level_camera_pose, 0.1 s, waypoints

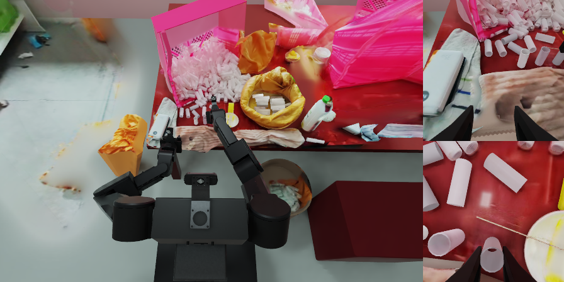R 20 1142 774, -8 87 49, 99 1 16, 20. L -179 1069 612, 9 47 88, 99 0 -10, 40. Camera 1198, 0 88 48, 100 0 0
R505785444492587549599501516020 L455767403509547588599500490040

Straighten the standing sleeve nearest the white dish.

R508779443492586550599500515010 L455767403509547588599499490040
